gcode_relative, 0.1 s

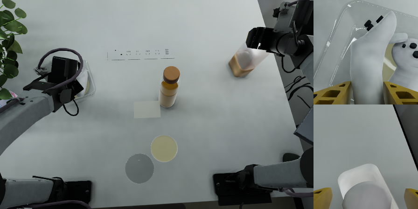R 450 -391 205, 69 -12 -71, -18 -98 0, 76. L 359 311 69, 48 36 -80, 62 -79 1, 33. Camera 47 5 719, 34 -4 -94, -5 -100 3

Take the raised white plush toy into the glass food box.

T1 G91 G1 X-0.4 Y-0.1 Z-1.4 A0.0 B0.0 C0.0 S75.3
T2 G91 G1 X0.0 Y0.0 Z0.0 A-0.1 B0.2 C-0.3 S0.0
